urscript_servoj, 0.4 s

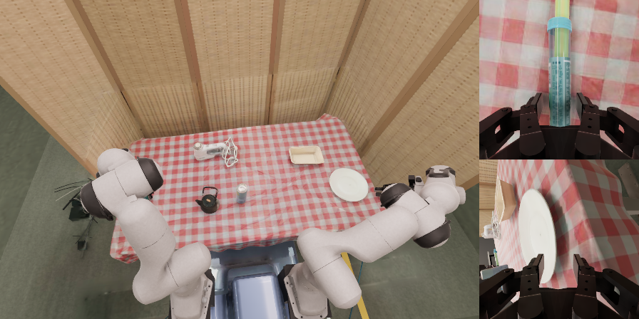R joints -66 58 2 -74 38 89 -100, 395 -707 45, 35 76 -55, -23 -50 -83, 37. L joints 27 27 4 -126 3 141 151, 423 521 25, -20 -5 -98, -22 98 0, 42. Camera -144 36 1212, 55 -2 -83, -4 -100 -1
servoj([-1.1573, 1.0147, 0.0375, -1.2934, 0.6682, 1.5587, -1.7399]) # right
rq_move(143) # right
servoj([0.4730, 0.4629, 0.0756, -2.1971, 0.0515, 2.4594, 2.6336]) # left
rq_move(128) # left

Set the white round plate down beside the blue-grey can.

servoj([-1.1561, 1.0054, 0.0361, -1.3063, 0.6686, 1.5647, -1.7395]) # right
rq_move(0) # left
